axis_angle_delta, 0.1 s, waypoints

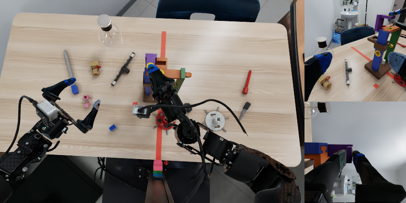R 345 34 263, 86 51 0, 0 -1 100, 9. L 281 214 231, 79 -61 2, -61 -80 -1, 92. Camera 143 19 762, 22 1 -98, 6 -100 0

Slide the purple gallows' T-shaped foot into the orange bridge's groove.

right position: 0.1 -1.1 0.0; rotation: -0.13 0.21 0.97 0.3; gripper: 0.0
left position: 0.0 0.0 0.1; rotation: -0.38 -0.87 0.32 0.2; gripper: 9.2
